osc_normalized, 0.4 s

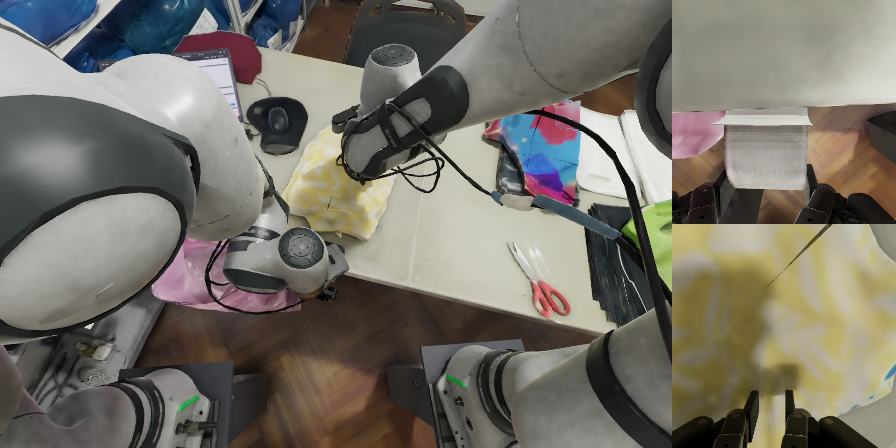R 494 -136 59, 0 -1 -100, 45 -89 1, 26. L 223 30 -64, -1 1 -100, -36 -93 0, 59. Camera 71 -3 717, 41 -6 -91, -7 -100 3

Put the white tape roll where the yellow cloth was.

[0.000, -0.009, 0.002, 0.001, -0.003, 0.005, 1.00, 0.000, 0.000, 0.000, 0.006, -0.006, -0.007, 0.78]
